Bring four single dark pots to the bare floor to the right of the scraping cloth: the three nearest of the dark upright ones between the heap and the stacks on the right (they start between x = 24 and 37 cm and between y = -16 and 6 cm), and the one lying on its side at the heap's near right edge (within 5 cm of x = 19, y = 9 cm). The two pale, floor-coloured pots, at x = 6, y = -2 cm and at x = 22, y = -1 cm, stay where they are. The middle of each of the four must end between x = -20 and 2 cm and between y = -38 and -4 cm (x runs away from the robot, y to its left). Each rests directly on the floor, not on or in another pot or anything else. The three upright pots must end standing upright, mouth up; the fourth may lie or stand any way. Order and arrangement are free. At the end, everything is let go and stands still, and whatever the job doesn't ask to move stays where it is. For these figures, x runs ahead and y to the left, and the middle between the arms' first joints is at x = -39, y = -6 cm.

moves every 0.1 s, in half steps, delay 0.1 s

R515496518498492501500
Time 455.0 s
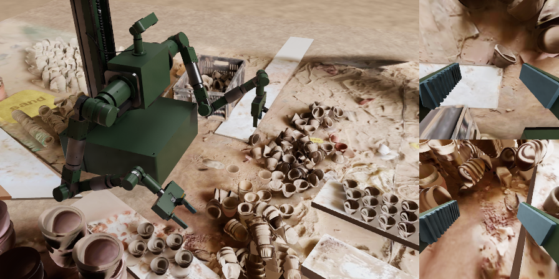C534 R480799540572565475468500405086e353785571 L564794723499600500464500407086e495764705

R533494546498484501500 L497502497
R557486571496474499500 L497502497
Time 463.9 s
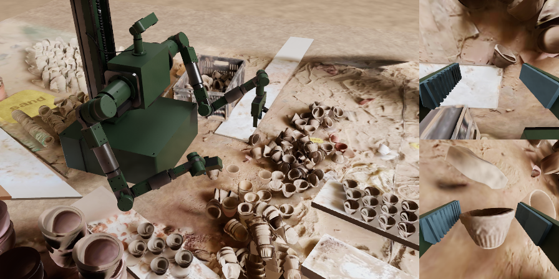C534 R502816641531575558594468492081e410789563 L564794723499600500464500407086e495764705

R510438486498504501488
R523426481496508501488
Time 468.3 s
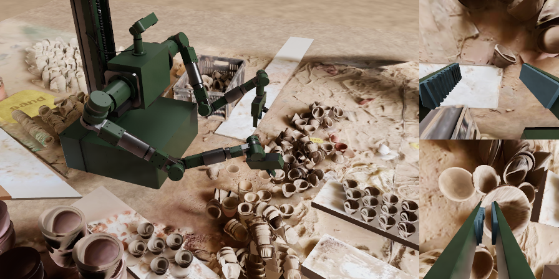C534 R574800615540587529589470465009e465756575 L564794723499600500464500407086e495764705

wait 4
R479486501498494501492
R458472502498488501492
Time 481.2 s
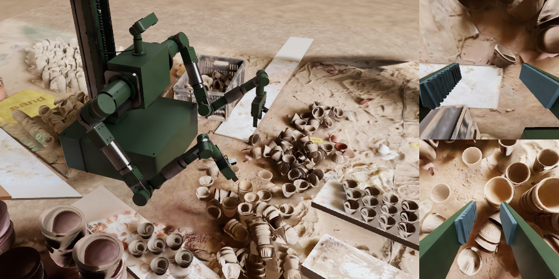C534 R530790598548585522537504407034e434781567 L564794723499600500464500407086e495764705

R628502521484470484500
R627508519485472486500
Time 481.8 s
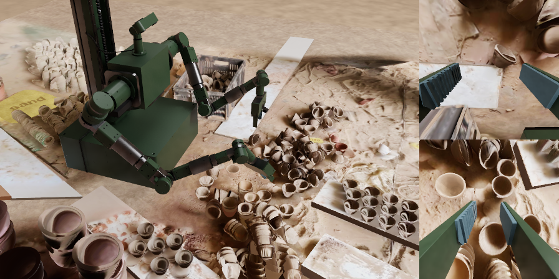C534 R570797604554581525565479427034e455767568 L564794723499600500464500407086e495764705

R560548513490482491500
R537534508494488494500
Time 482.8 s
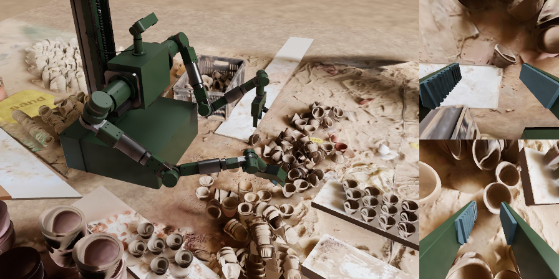C534 R582807606556579526572470437034e460762571 L564794723499600500464500407086e495764705

R514526521
R518530521
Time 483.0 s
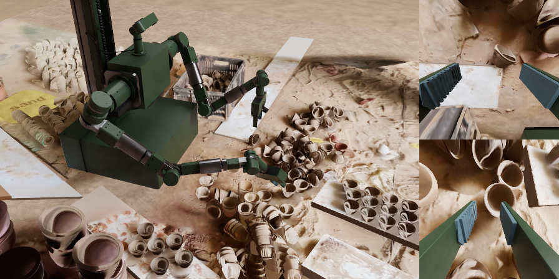C534 R583809608556579526572470437034e461761573 L564794723499600500464500407086e495764705

R519530517
R519526512
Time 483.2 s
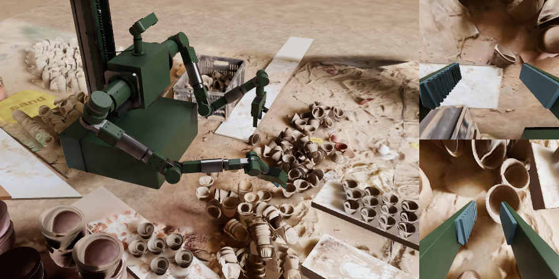C534 R585813609556579526572470437034e463760575 L564794723499600500464500407086e495764705

R519522512
R519520510
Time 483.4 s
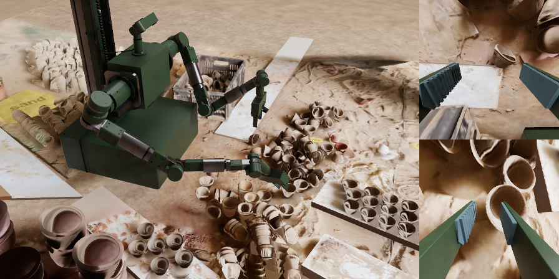C534 R587816611556579526572470437034e464758577 L564794723499600500464500407086e495764705

R510512505501500502466
R503502503501500502466
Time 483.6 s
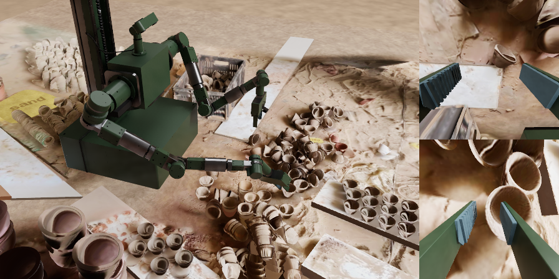C534 R589818611555579526572470437027e466756578 L564794723499600500464500407086e495764705

R500498500500500500482
R500500500500500500489
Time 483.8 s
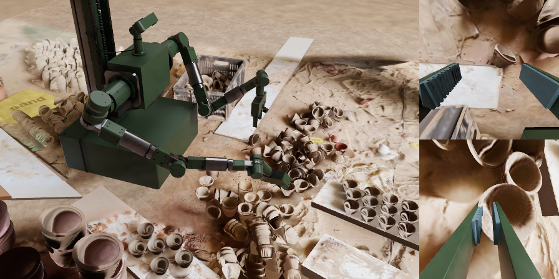C534 R589818612555579526572470437013e466755578 L564794723499600500464500407086e495764705

R500500500500500500489
R500500500500500500489
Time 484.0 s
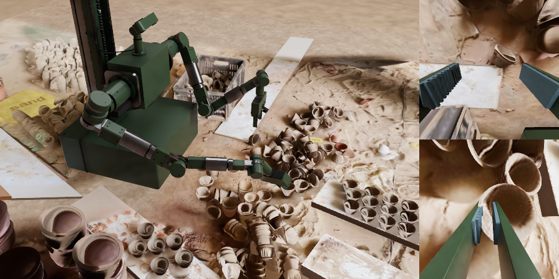C534 R589818612555579526572471437013e466755579 L564794723499600500464500407086e495764705

hold
hold
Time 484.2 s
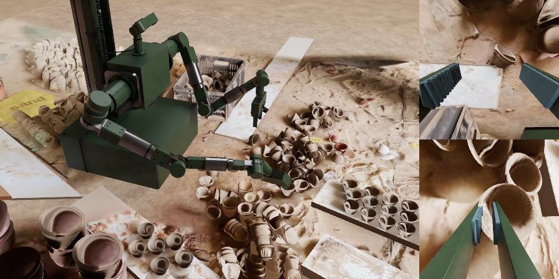C534 R589818612555579526572471437013e466755579 L564794723499600500464500407086e495764705

hold
R498484501
R498468501
R500446500
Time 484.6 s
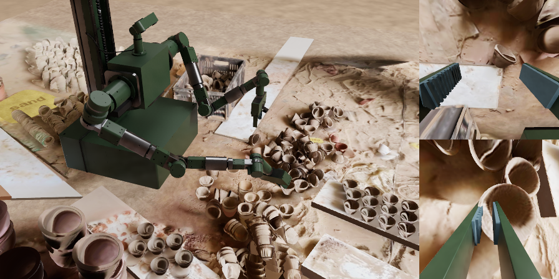C534 R589815613555579527572471438013e466755578 L564794723499600500464500407086e495764705

R500428500
R501436497
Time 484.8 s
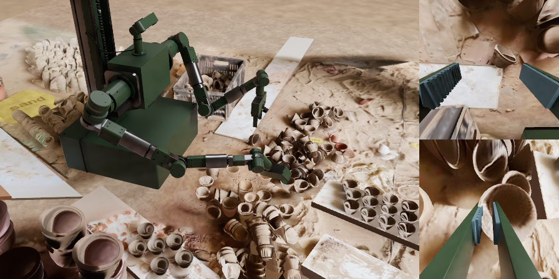C534 R588809614555579527573471438013e467755578 L564794723499600500464500407086e495764705

R501452497
R500476500
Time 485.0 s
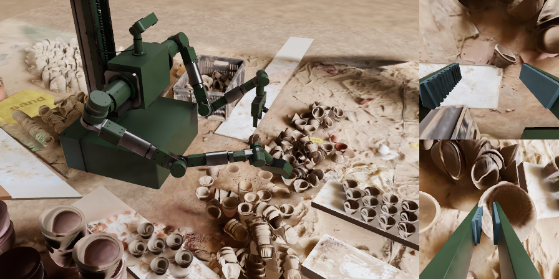C534 R589802614555579527573471438013e467754577 L564794723499600500464500407086e495764705

R502494499
hold
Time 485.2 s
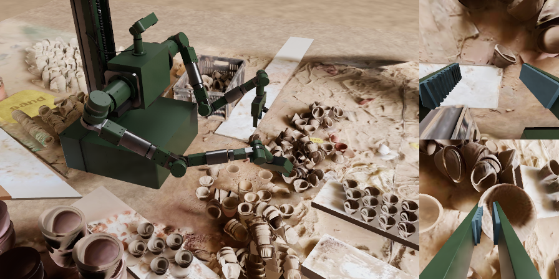C534 R589800614555579527573471438013e468754576 L564794723499600500464500407086e495764705

hold
hold
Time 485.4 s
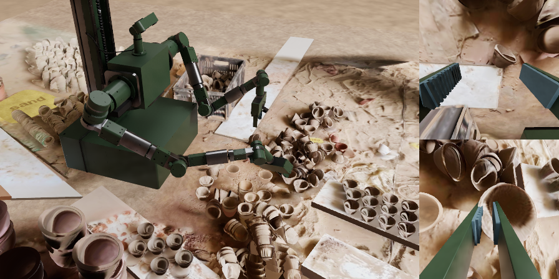C534 R589801614555579527573471438013e468754576 L564794723499600500464500407086e495764705

hold
R486480496
R474462492500504500490
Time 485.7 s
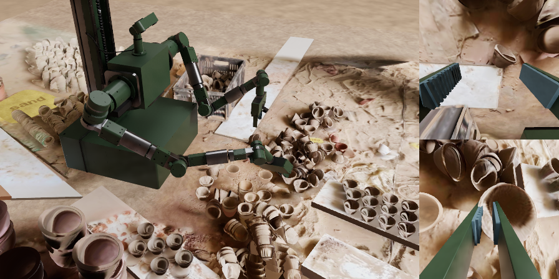C534 R588800614555579527573471438013e467754576 L564794723499600500464500407086e495764705

R444452486500508500490
R419446480498510501490
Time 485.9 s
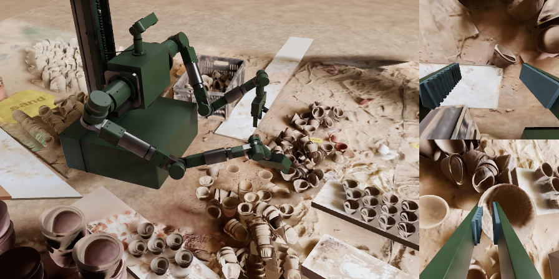C534 R583792612556578526570470435013e464758573 L564794723499600500464500407086e495764705

R400456476498510501490
R386476470499512503490e431564480
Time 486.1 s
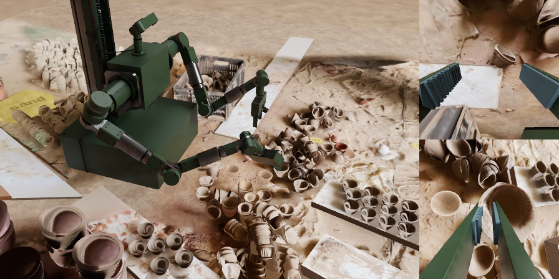C534 R575788611557579523568470433013e460762571 L564794723499600500464500407086e495764705

R381494468499512503490e423564485
R379500470501510502490
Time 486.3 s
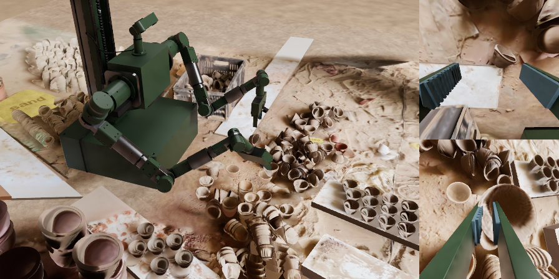C534 R563785607558579521566470431012e453768568 L564794723499600500464500407086e495764705

R377506469501510502490
R379506468498510501490
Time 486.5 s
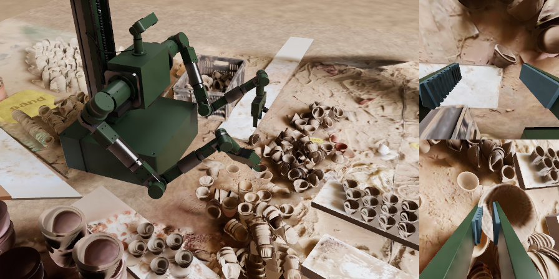C534 R550785604558579519563471428012e444775566 L564794723499600500464500407086e495764705

R379508468499512503490
R379506468501512502490
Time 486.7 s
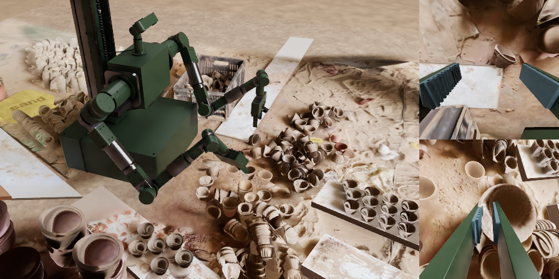C534 R537785601558580516560471425012e435780564 L564794723499600500464500407086e495764705

R379504470499510503490
R377504469499510503490
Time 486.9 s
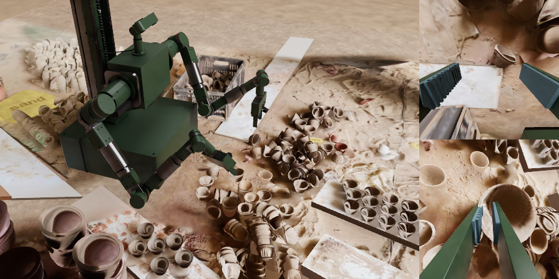C534 R524785598559580513557471423012e426783562 L564794723499600500464500407086e495764705

R381510470501510502490
R379516470498510501490
